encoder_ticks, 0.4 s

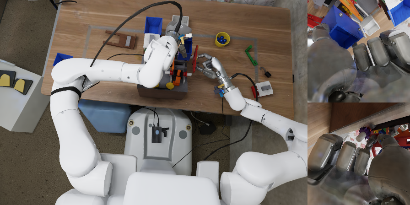R joints -6 -71 -105 -97 30 39 -33, 508 -130 154, 16 94 -31, -97 21 12, 16, tips -58 -147 234, -55 -172 234, -29 -143 139, -8 -144 134, 11 -149 126. L joints -17 34 79 -131 42 68 -65, 507 -49 288, -2 -1 -100, 100 0 -2, 61, tips -72 133 222, -73 210 223, -33 153 124, -12 156 120, 8 161 112. Camera 107 43 1037, 20 2 -98, 8 -100 0
1984,1243,857,947,2384,2495,1676,16,-58,-147,234,-55,-172,234,-29,-143,139,-8,-144,134,11,-149,126,1859,2440,2949,560,2525,2819,1314,61,-72,133,222,-73,210,223,-33,153,124,-12,156,120,8,161,112

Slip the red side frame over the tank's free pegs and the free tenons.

1984,1243,857,947,2384,2495,1676,0,-58,-147,234,-55,-172,234,-29,-143,139,-8,-144,134,11,-149,126,1866,2441,2957,556,2532,2822,1321,17,-72,133,222,-73,210,223,-33,153,124,-12,156,120,8,161,112
